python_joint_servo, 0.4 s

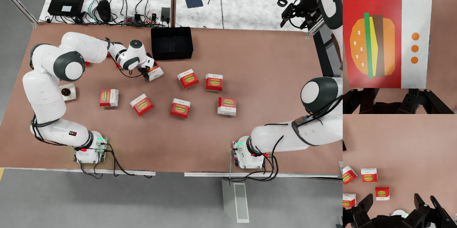R joints -3 -1 -2 -85 0 80 1, 518 -570 512, -7 -1 -100, -11 -99 2, 89. L joints -13 33 -19 -116 21 146 10, 507 212 22, 1 1 -100, -84 -54 -2, 59. Camera -143 -2 1133, 30 0 -95, 3 -100 1
right.servo_j([-0.059, -0.025, -0.043, -1.489, 0.004, 1.396, 0.026])
right.gripper.move(0.089)
left.servo_j([-0.225, 0.570, -0.339, -2.030, 0.371, 2.546, 0.178])
left.gripper.move(0.059)

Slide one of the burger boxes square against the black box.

left.servo_j([-0.169, 0.639, -0.395, -1.918, 0.408, 2.480, 0.470])
